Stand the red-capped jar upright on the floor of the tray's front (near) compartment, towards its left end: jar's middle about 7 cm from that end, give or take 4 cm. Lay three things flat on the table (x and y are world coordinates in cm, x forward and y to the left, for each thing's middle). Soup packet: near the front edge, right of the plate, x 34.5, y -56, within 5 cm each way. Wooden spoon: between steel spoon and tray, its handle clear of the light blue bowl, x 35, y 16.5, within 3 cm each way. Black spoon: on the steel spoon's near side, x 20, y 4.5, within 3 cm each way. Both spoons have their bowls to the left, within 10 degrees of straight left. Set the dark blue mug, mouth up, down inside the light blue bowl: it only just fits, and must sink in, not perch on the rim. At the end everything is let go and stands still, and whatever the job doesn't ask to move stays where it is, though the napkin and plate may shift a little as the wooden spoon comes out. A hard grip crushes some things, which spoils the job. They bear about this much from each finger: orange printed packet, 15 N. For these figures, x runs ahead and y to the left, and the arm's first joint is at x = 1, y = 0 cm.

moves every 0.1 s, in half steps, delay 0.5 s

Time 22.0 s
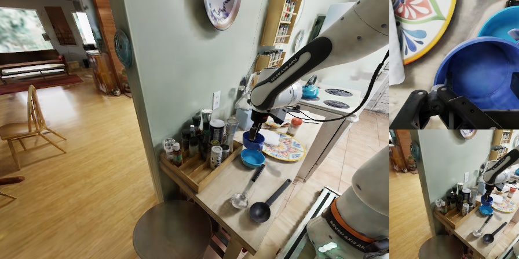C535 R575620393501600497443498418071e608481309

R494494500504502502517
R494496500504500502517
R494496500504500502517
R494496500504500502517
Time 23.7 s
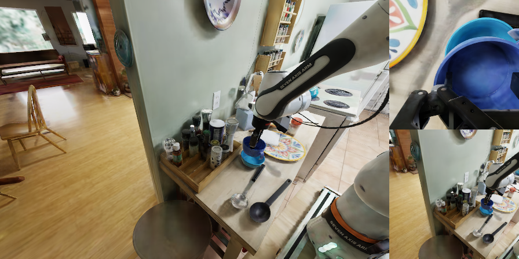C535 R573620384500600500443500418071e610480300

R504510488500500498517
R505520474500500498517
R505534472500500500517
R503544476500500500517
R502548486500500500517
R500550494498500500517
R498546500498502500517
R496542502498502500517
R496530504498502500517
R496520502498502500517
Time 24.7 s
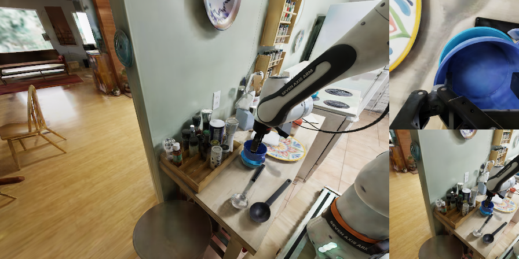C535 R574624380500600501443501418071e610480301

R496510502498502500517
R494506504498502500517
R494506504498502500517
R494506504498502500517
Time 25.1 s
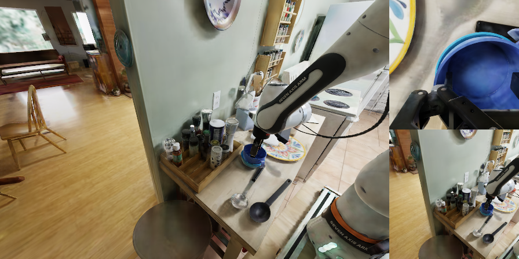C535 R574630379500600501443501418071e608480305

R494506504498500500517
R494506504498500500517
R496506502498500500517
R496506500498500500517
R498506498498500500517
R498506498498500500517
R498504498498500500517
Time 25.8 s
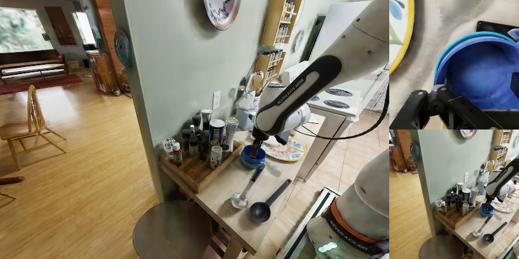C535 R574631380500600501443501418071e607481307

R498504498498500500517
R498504498498500500517
R498504496498500500517
R500504496498500500517
R500504496498500500517
R500504496498500500487
R500504496498498500487
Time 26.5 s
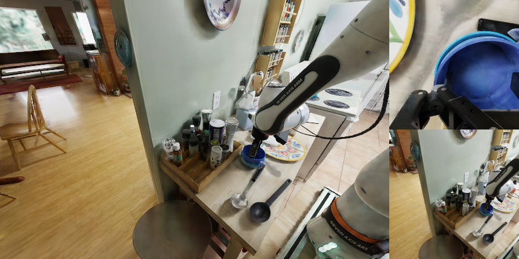C535 R574631380500600501443501418071e607481308

R500504496498498500487
R500504496
R500502498498498500493
R498494502
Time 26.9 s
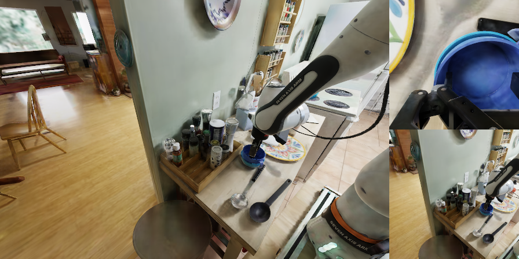C535 R574631380500600501443501418071e607481308

R498490504
R500500500500500500500
R500500500
hold
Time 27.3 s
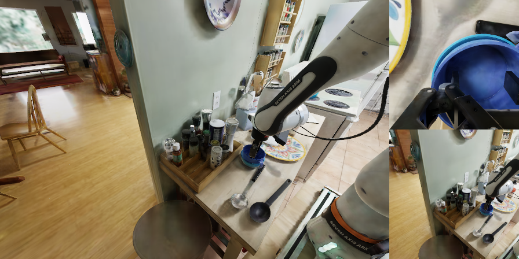C535 R574633379501600499442500418058e606481309

hold
R502480500
R502462500
R504420498
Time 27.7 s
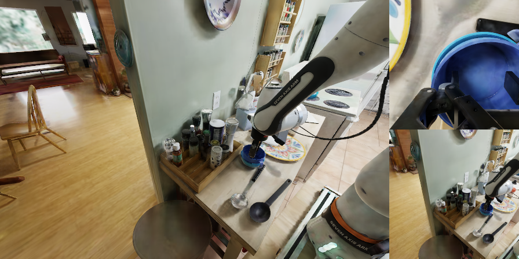C535 R573633380500600499443500418058e606481310

R506382498
R540366515502526500500
R577364530504550500500
R623392553504580500500
R652422568502598498500
R668450579500606496500
R670468587498608494500
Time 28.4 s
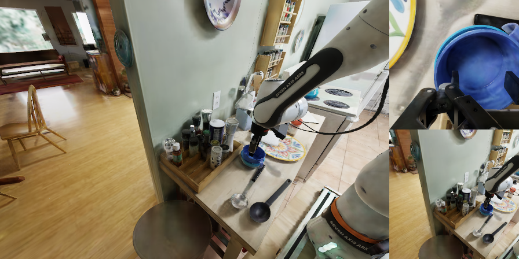C535 R572624381500600498442499418058e609480304

R669480593496602494500
R665488600494598494500
R663498606492592494500
R663504610492588494500
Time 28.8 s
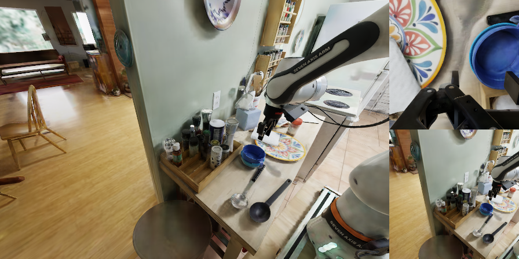C535 R587608391498600501416499445058e614480293

R663508614492586494500
R661510614490584496500
R655510612490580496500
R649510608492578498500
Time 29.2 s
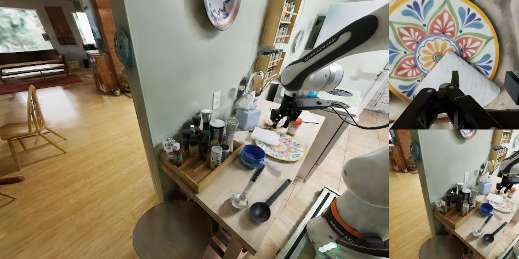C535 R611604405497600503400498494058e614480299

R623510593492566498500
R600508575494556498500
R569506552494540500500
R549502535494530500500
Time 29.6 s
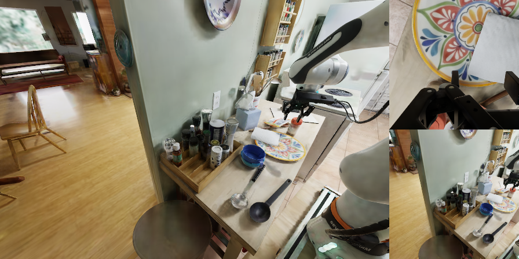C535 R634603421499600503407498536058e615482315

R532500517494520500500
R522496505494512500500
R516496498496508500500
R514496494496508498500
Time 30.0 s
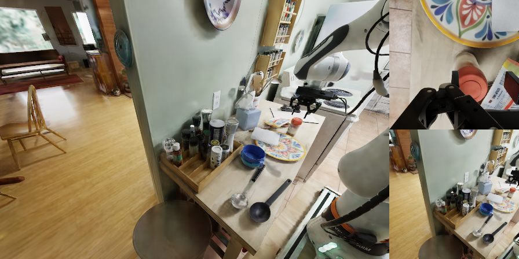C535 R652605435500600502422499563058e618487329

R514496492496508498500
R514496492496508498500
R514498492496504498500
R512498494
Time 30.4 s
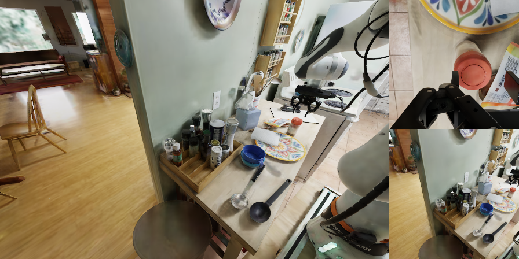C535 R655605439500600501427499568058e619489334

R508500496
R504500498
hold
hold
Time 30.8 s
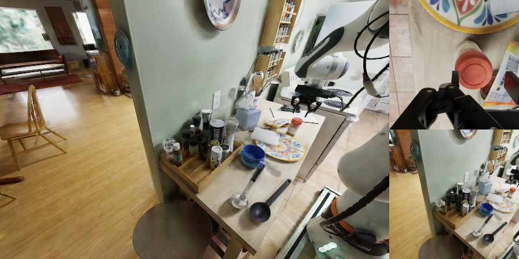C535 R656605439500600501429499570058e619489334

hold
hold
hold
R500514504500500500526
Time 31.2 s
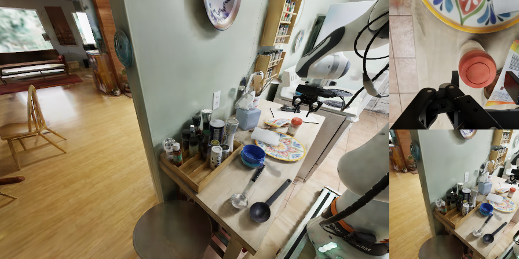C535 R657605438500600499429500571058e619489334

R500530508500500500526
R502550510500500500523
R502566514502500500514
R502570516
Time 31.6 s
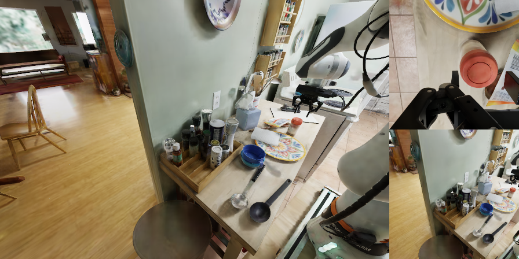C535 R657605438501600499429501570058e619489335

R498568516
R496554514506500504500
R494538512506500504500
R496520510506500504500
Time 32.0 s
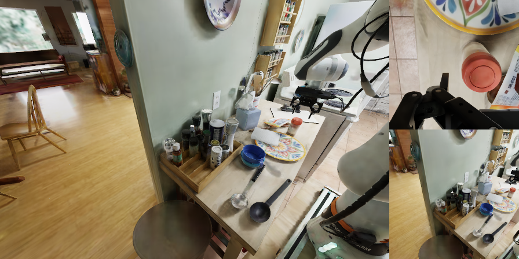C535 R657608437501600497429502570081e619490337

R496508510508500504500
R496502510508500504500
R496500510508500504500
R496500508508500504500
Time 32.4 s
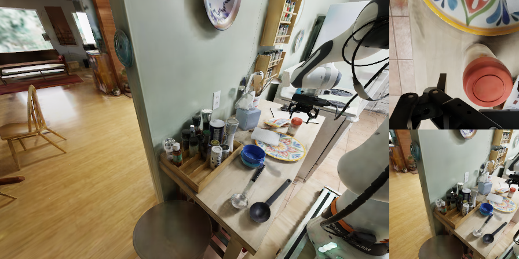C535 R658618438502600496429504570084e620494342

R496500508508500504500
R496502504506498504500
hold
R498504496
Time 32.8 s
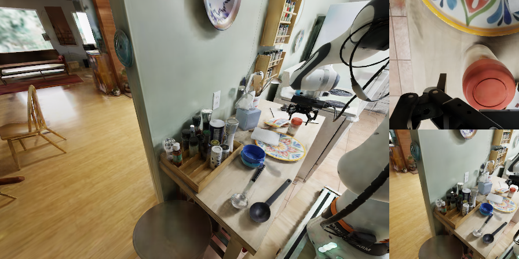C535 R658620438502600496429504571084e620494343

R498502494
R498500494
R498498496
R498496498
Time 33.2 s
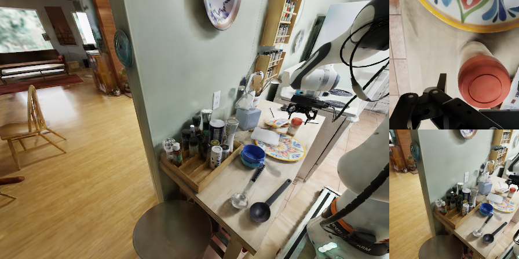C535 R658619440501600499430501571084e620494343

R498496498
R500496498
R500496498
R500496498500500500460
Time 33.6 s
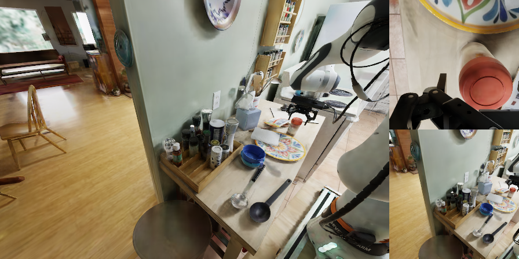C535 R658620440500600500429501570084e620494343

R500496498500500500460
R500498498500500500460
R500500498498500500460
R500500498498500500460
R500502498498500500460
R500502498498500500460
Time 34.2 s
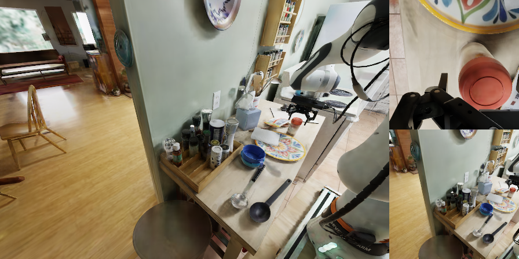C535 R657620440500600500429500570076e620494343

R500502498498500500460
hold
hold
hold
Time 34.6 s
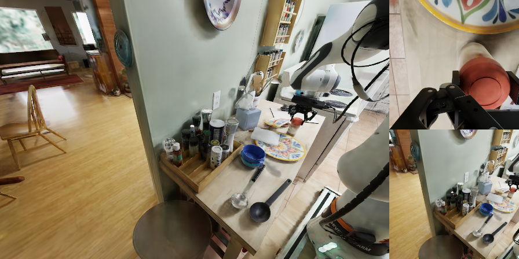C535 R657620439500600500429500570057e620494342

hold
R496484498
R492466498
R471442475
R453420457
R424418418
R401424385
R382432363
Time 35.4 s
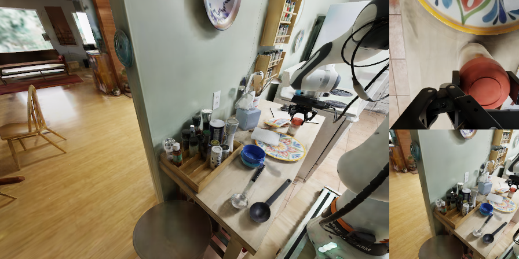C535 R657620439500600499429500570057e620493341

R372438355
R366436362506504498490
R362436370506504498490
R359434380506504498490
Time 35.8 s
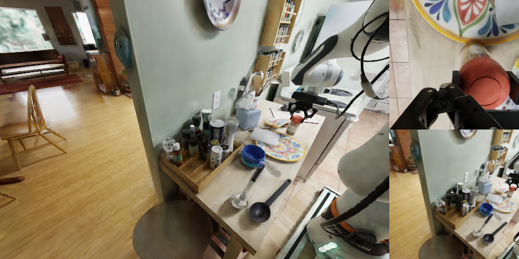C535 R652614435499600498428501569057e619490336

R357436390506504496490
R357444396508504496490
R357452398508504496490
R359462400508504498490
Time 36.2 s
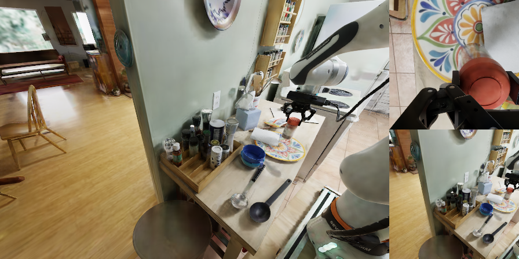C535 R632606415499600496428502569057e615482313

R357470400506506500490
R353476402506506502490
R351482402506506502490
R349484404506506502490
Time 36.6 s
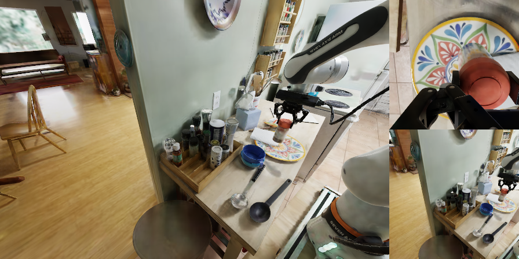C535 R611599400499600496428502569057e614480294

R349486404506506502490
R349486406506506502490
R347486406504506504490
R347488408504506504490
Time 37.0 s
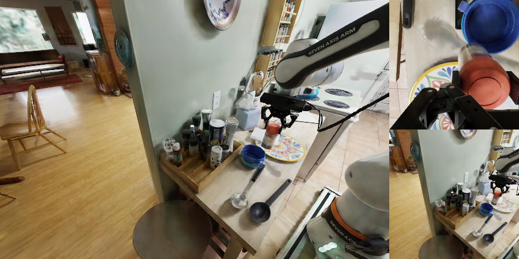C535 R589596385501600497427503569057e615482279

R345488410502506504490
R334490428502506504490
R320494445502506504490
R313506477500506506490
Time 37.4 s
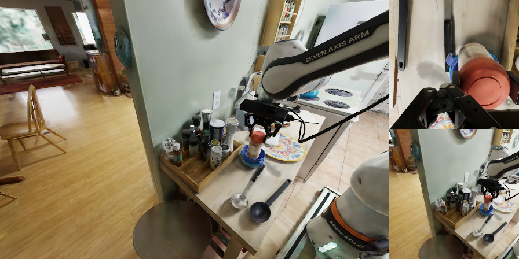C535 R564596368502600498427503569057e616484271

R308518505498506506490
R333522527496506506490
R359524544494506506490
R395518545496506506490
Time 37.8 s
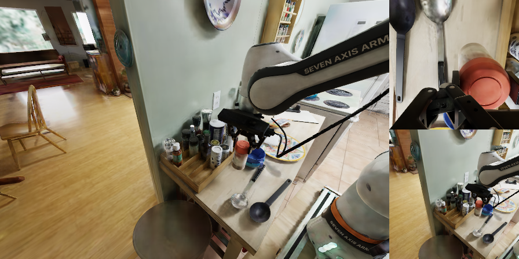C535 R546597354503600499427502569057e617485269

R419510540496504506490
R441500530500504504490
R455492521502504504490
R464486517504504504490
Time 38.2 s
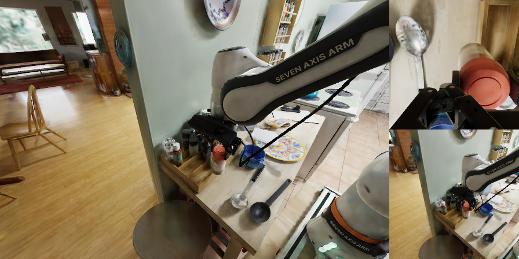C535 R522599349503600501428501569057e607482281

R470484515504504504490
R472484515504504504490
R474486515504504504490
R478488513504502504490
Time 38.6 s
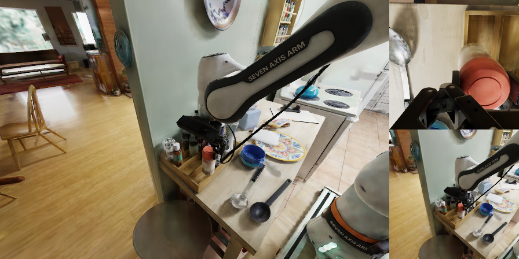C535 R515603352502600498428503569057e601481293

R484494510
R490500506
R496502502
hold
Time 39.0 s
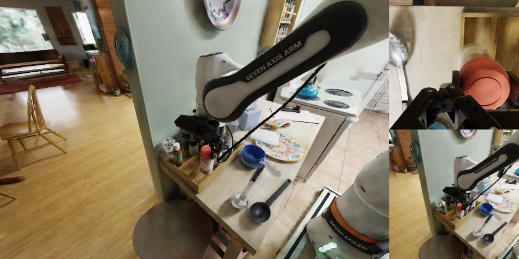C535 R513602353502600498428503570057e600481294

hold
hold
hold
R508504494508500508490
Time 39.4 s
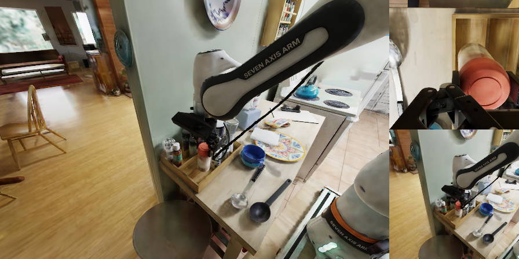C535 R510601355501600500429501570057e600481295

R514508490516500518490
R525514477527498527490
R541518465535498535490
R547520465531498527490
R549520475525498519490
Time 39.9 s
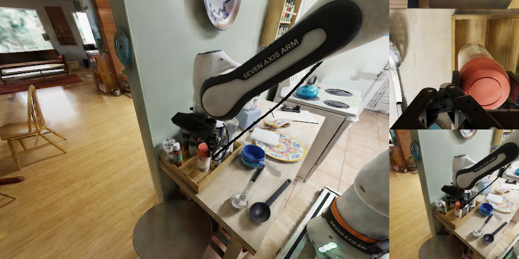C535 R510601355500600500429500570057e600481295

R546516487514498508490
R534514493506500502490
R518516500496500496490
R506516506490500490490
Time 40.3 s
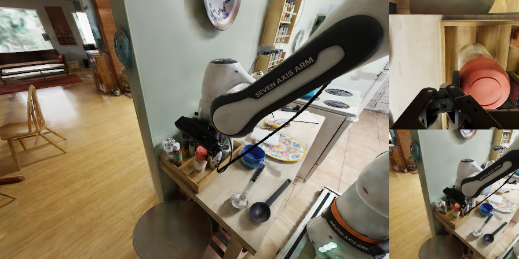C535 R508604354488599508430486570057e601481291

R496526514482500482490
R488534518475498477490
R484546518473500475490
R480556517471502475490
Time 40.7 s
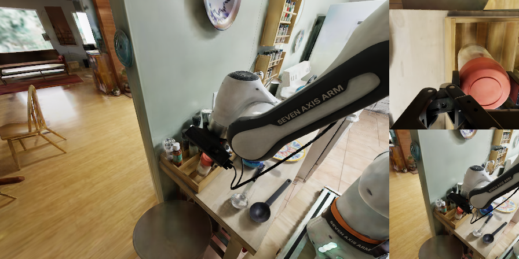C535 R513608350483597517430476568057e605481283

R482554510475502481490
R484546504480502487490
R490530498486500492490
R496514496492500494490
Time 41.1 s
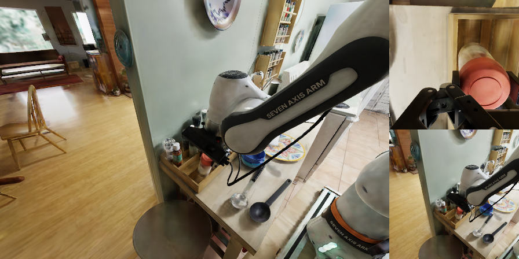C535 R513609352488598513429482568057e602481287

R500504494496500494490
R502504494
R502504494
R502504494
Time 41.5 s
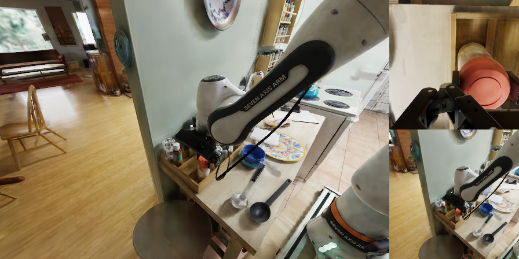C535 R510617355498600502428497570057e595482304

R502504494
R504504496
R504504496
R504504496
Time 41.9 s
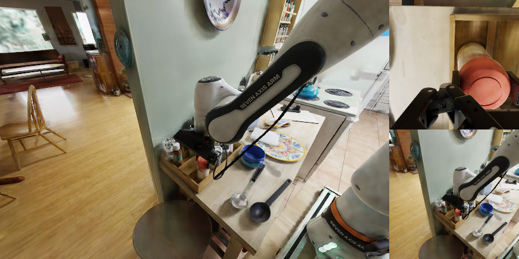C535 R510618355499600501428499570057e594483307

R504504496
R504504496
R504504496
R504504496500500500514
